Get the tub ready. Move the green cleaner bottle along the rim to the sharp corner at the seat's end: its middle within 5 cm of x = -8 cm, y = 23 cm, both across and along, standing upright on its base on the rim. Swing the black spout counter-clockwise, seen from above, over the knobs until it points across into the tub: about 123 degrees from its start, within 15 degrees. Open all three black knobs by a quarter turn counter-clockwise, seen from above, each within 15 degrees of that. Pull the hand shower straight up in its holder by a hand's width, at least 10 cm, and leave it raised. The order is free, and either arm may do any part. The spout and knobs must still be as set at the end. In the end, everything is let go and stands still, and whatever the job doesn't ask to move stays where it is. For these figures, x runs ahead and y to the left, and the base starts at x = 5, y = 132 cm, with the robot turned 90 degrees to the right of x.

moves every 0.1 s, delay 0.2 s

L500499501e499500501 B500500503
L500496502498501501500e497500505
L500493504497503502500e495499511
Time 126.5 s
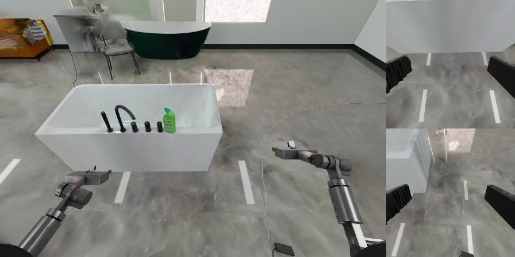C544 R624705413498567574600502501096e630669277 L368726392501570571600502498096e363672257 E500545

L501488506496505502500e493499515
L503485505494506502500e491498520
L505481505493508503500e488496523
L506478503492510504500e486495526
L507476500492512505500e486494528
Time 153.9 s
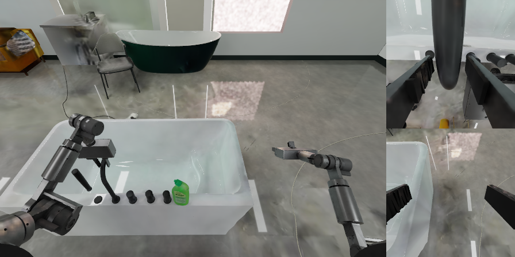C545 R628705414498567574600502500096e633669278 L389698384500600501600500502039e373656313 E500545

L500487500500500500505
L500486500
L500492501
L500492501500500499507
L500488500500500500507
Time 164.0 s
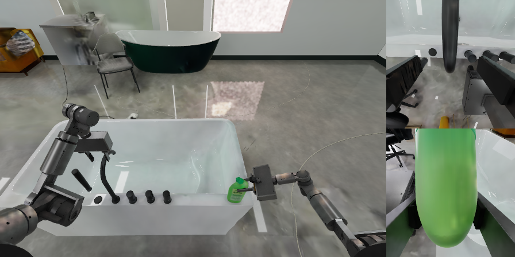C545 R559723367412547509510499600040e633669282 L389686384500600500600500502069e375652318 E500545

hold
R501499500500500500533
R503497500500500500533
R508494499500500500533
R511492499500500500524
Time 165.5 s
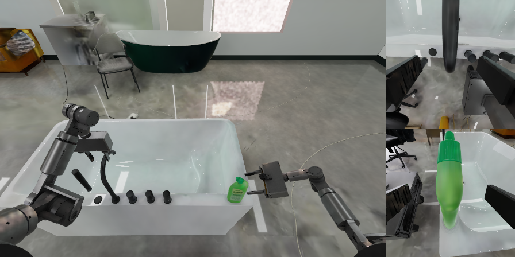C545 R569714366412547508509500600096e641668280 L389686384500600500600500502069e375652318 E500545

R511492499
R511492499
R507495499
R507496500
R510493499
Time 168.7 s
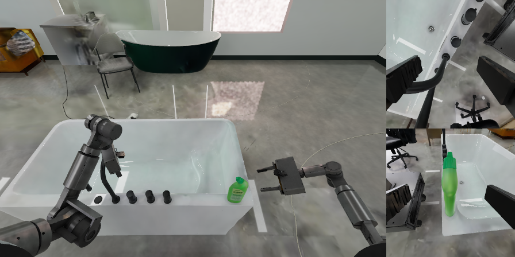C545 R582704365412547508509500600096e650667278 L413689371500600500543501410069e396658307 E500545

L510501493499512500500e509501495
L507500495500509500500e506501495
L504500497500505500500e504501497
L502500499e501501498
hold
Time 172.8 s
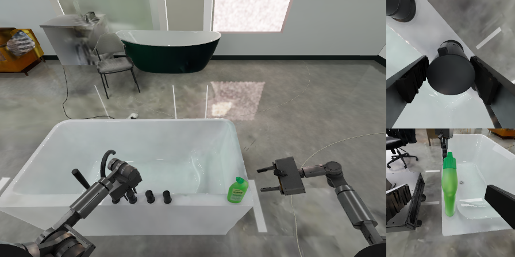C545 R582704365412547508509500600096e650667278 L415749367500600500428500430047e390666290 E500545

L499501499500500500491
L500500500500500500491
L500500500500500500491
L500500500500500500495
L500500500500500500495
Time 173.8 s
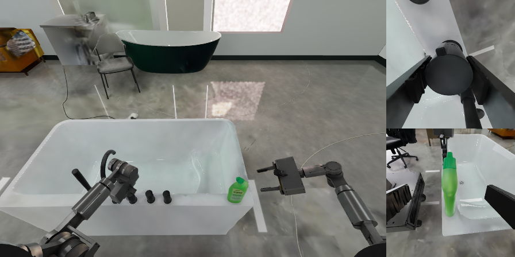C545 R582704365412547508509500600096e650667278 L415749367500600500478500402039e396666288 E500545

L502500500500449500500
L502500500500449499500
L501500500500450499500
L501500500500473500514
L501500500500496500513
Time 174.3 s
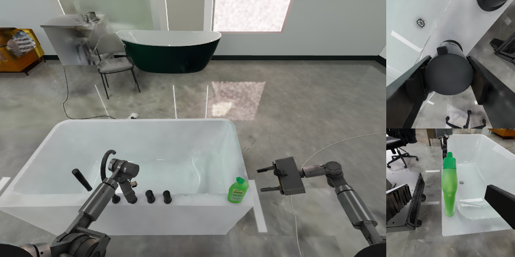C545 R582704365412547508509500600096e650667278 L415749367500600500565500424039e405665287 E500545

hold
hold
hold
hold
L500494500500500500515
L500488500500500500515
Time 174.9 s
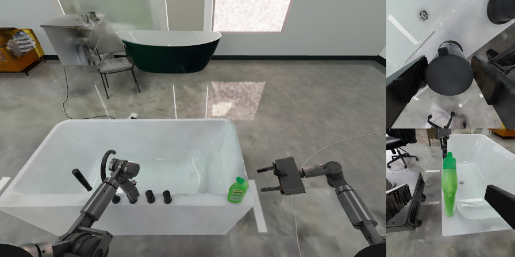C545 R582704365412547508509500600096e650667278 L415749367500600501574500433052e407664287 E500545

L500487501e495501500
L500487500e494501501
L499487500
L500487500
L500486500
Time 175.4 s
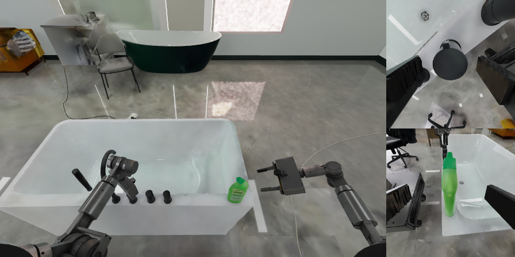C545 R582704365412547508509500600096e650667278 L415742367500600501574500433067e407665286 E500545

L501489501
L501496501
Le494501501
Le494501501
hold
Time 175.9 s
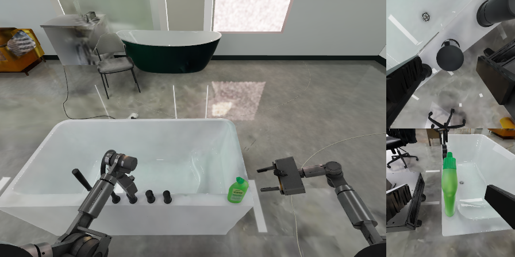C545 R582704365412547508509500600096e650667278 L415737367501600501574500433067e407664287 E500545

hold
hold
L509500501500503499500e500499503
L531499504500513499500e503496507
L550498505500522500500e507493513
L555499502500524501500e508491514
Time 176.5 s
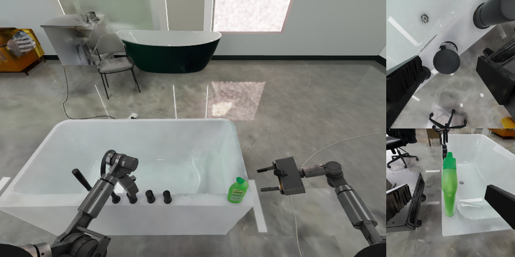C545 R582704365412547508509500600096e650667278 L421737368501600500568499427067e407664288 E500545

L546500499500522501500e507492512
L528500498500515501500e505495507
L510500499500505501500e502498503
L502500500
hold
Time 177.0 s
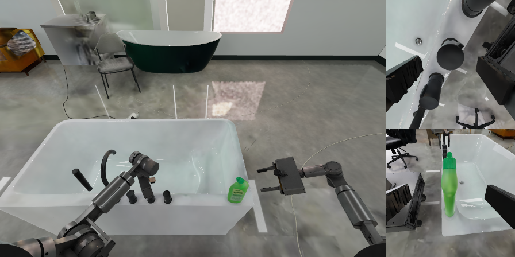C545 R582704365412547508509500600096e650667278 L441737367500600500542500409067e410661293 E500545

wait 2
L500506500500500500495
L500512500500500499495
L499514499
L499514499
L500509500
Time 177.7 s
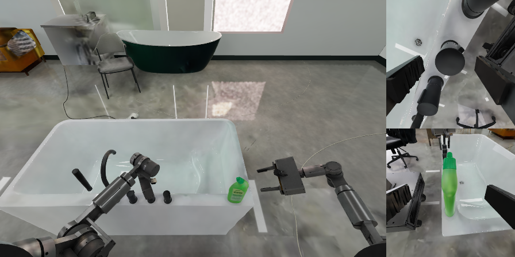C545 R582704365412547508509500600096e650667278 L441741368501600500541500409063e409661293 E500545

L500509500500500500495
L500512500500500500495e493500504
L499512499500500501493e493500505
L498509500500500501494
L500504500500500500491
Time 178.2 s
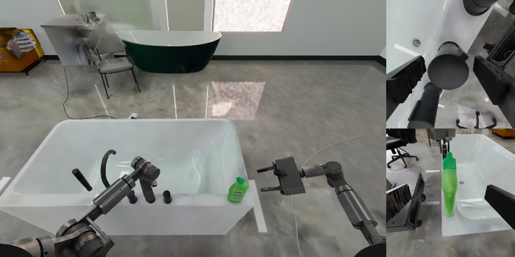C545 R582704365412547508509500600096e650667278 L441747368500600500541500409056e408661294 E500545

L500501500500500500491
L500500500500500500491
L500500500500500500491
L500500500500500500491
L500500500500500500491
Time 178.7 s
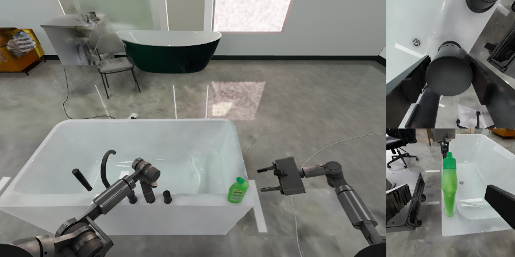C545 R582704365412547508509500600096e650667278 L441748368500600500541500409040e407661295 E500545

L500500500500500500491
L500500500500500500495
L500500500500500500495
L500500500500477500495
L500500500500454500505
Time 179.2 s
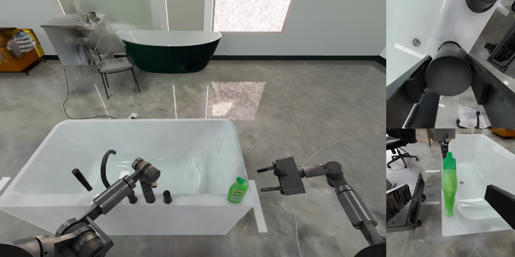C545 R582704365412547508509500600096e650667278 L441749368500600500541500409039e408660294 E500545

L500500499499450500500
L500500499499450499500
L501500500500451500500
L501500500500450500500
L501500500500450500500e504499498
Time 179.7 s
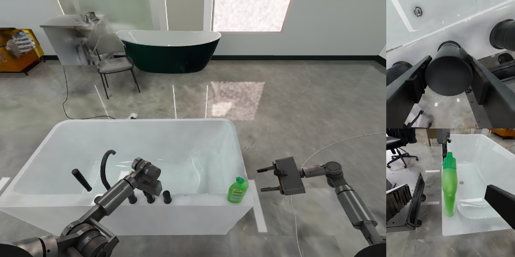C545 R582704365412547508509500600096e650667278 L441749367500600500596500473039e412660293 E500545

L502500500500450500500e503499499
L501500500500473500514
L501500499500497499513
hold
hold
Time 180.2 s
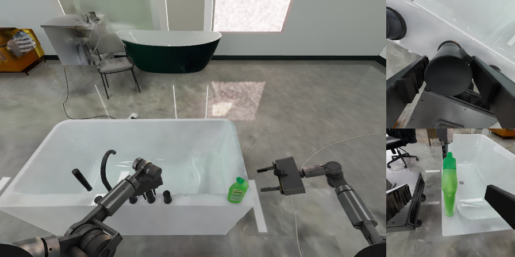C545 R582704365412547508509500600096e650667278 L441748367501600500589499545053e415659292 E500545

hold
hold
L500494500500500500515
L500488500500500500515
L500487501
L500487501
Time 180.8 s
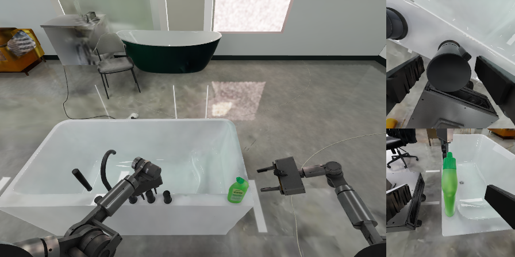C545 R582704365412547508509500600096e650667278 L441746367501600500589499545067e415659291 E500545

L500487500
L500487500e493502501
L500487500e492502503
L499490500
L500496500
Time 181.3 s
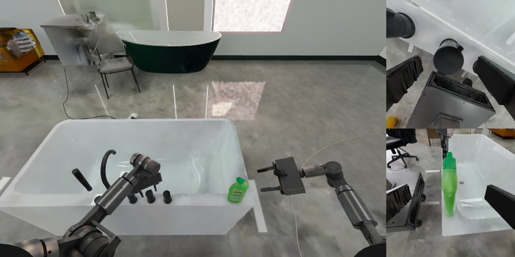C545 R582704365412547508509500600096e650667278 L441738367501600500590499545067e415659291 E500545

hold
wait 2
L519499501500505500500e505495506
L556499501500516499500e514485518
L571498498500522500500e520478524
L548499498501516502500e516482518
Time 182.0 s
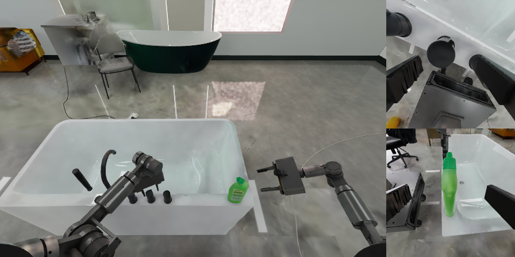C545 R582704365412547508509500600096e650667278 L453738367502600500594498534067e416658294 E500545

L517499500501506501500e507492508
L502499500
hold
hold
hold
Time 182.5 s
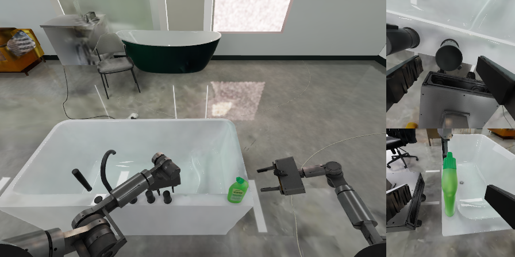C545 R582704365412547508509500600096e650667278 L465737366500600501598499520067e421652299 E500545

L500506500500500500495
L499512500500501501495
L499513500
L499513500
L499509500
L500509500499500500495e495498507
L500512500499500500495e495497508
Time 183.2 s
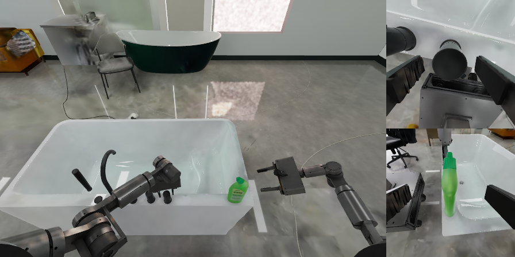C545 R582704365412547508509500600096e650667278 L464743366500600500598500519063e421652300 E500545

L498511502501500500493
L500509501500499500494
L499504499500499500491
L500499500500500500491
L500501500500500500491
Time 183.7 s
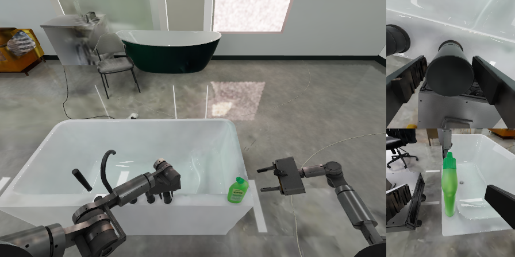C545 R582704365412547508509500600096e650667278 L464749366500600500598500520052e420651303 E500545

L500500501500500500491
L500500500500500500491
L500500500500500500491
L500500500500500500491
L500500500500500500495
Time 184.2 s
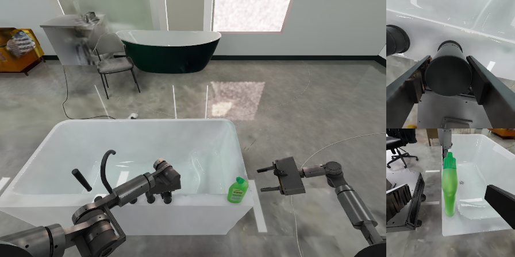C545 R582704365412547508509500600096e650667278 L464749366500600500598500520039e420651302 E500545

L500500500500500500495
L500500500500477500495
L500500500500454500505
L500500500500451500500
L500500500500450500500
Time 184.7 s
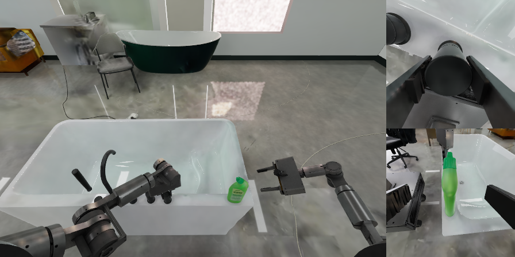C545 R582704365412547508509500600096e650667278 L464749366500600500584500554039e421651302 E500545

L501500500500450500500
L501500500500450500500
L500500500500450500500
L500500500500451500500e499500501
L500500500500473500514e497500502
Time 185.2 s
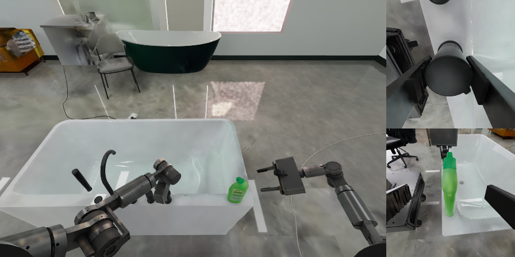C545 R582704365412547508509500600096e650667278 L464749366500600500510500600039e423650301 E500545

L499500500500496501513
hold
hold
hold
hold
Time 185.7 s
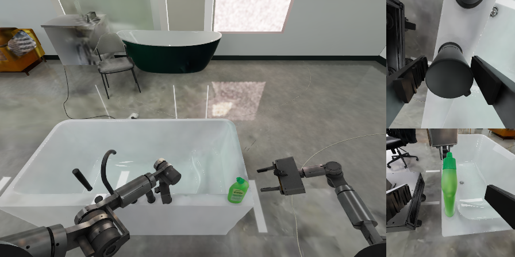C545 R582704365412547508509500600096e650667278 L464749366499600500477500597053e423650301 E500545

L500494500500500500515
L500488500500500500515
L500487500
L500487500
L500487500
L501487500
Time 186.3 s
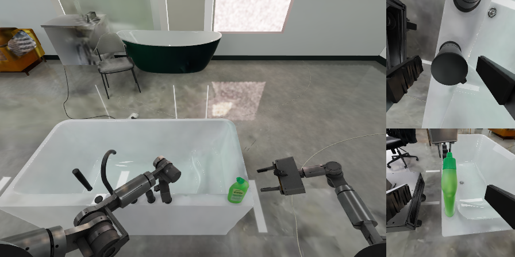C545 R582704365412547508509500600096e650667278 L464744366499600500477500597067e422651300 E500545

L501487500
L500490500e494502501
L500496500e494502502
hold
hold
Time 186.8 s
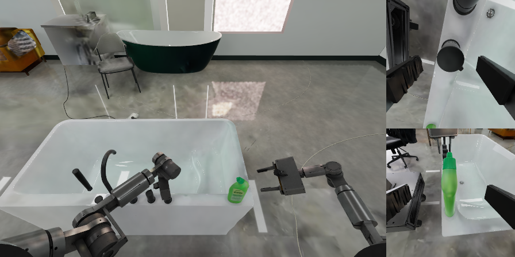C545 R582704365412547508509500600096e650667278 L464737366499600500477500597067e421652299 E500545

hold
L501498498500501500500e499502497
L502490491500504500500e499505491
L503480482500508500500e498509483
L503473475501510500500e497512477
L502469469501510500500e497512474
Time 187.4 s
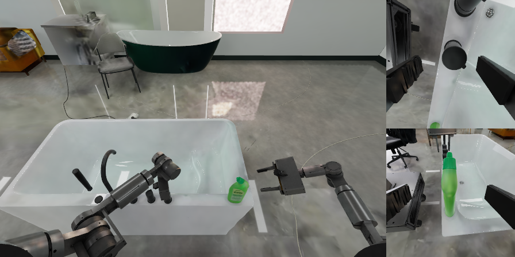C545 R582704365412547508509500600096e650667278 L465732362499600500483500599067e420654295 E500545

L501468466500511500500e497511474
L499471468500510499500e497509477
L498477473500507499500e497507480
L499487483499504499500e499504488
L500495494e500501496
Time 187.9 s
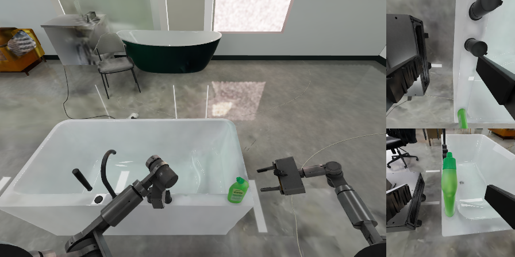C545 R582704365412547508509500600096e650667278 L465717347499600501500499600067e419659284 E500545

hold
hold
hold
hold
hold
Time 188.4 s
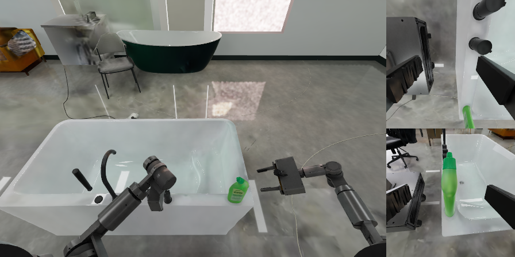C545 R582704365412547508509500600096e650667278 L464715344500600500502500600067e419660282 E500545

hold
hold
hold
hold
hold
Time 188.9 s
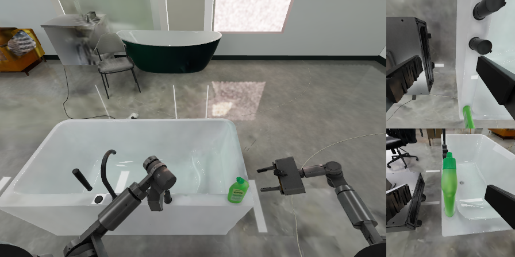C545 R582704365412547508509500600096e650667278 L464715344500600500502500600067e419660282 E500545

hold
hold
hold
hold
hold
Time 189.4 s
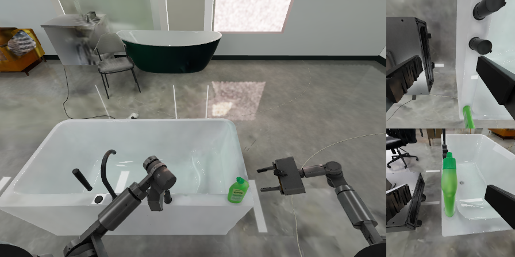C545 R582704365412547508509500600096e650667278 L464715344500600500502500600067e419660282 E500545

done
